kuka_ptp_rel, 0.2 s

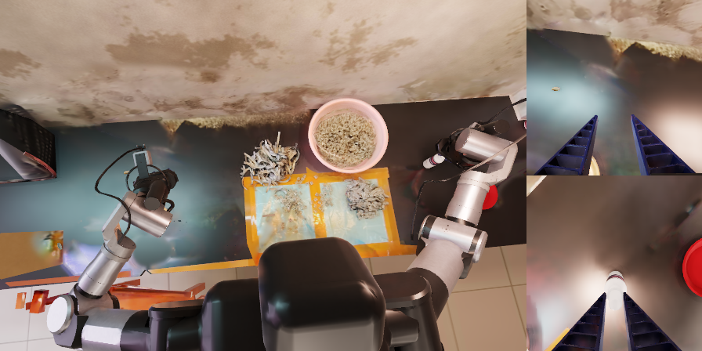R joints -33 -51 -20 -55 -31 82 -72, 397 -625 113, 26 -25 -93, -71 -70 -1, 23. L joints -10 63 -7 -128 35 77 41, 421 340 187, 63 9 -77, 13 -99 -1, 44. Camera 141 39 1121, 24 -3 -97, -10 -99 0

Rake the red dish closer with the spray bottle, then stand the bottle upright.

R: PTP_REL {A1 -0.35, A2 -0.12, A3 0.10, A4 0.74, A5 -0.03, A6 0.12, A7 -0.18}
R: GRIP(38.3)
L: GRIP(43.7)
